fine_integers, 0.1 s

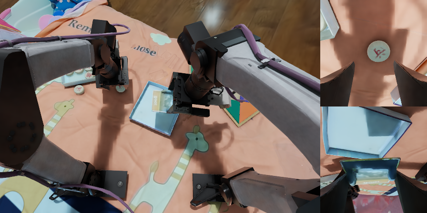R 241 -32 135, 0 19 -98, -100 2 0, 70. L 334 174 41, 28 4 -96, 12 -99 -1, 62. Camera 49 -11 601, 35 3 -94, 4 -100 -2
24097,-3169,13484,-21025,21390,2021,6952,33365,17352,4079,-30792,-1883,-4497,6186

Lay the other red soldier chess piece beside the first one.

24095,-3171,13482,-21019,21381,2009,6446,33883,17193,4669,-30829,-1885,-4760,6194
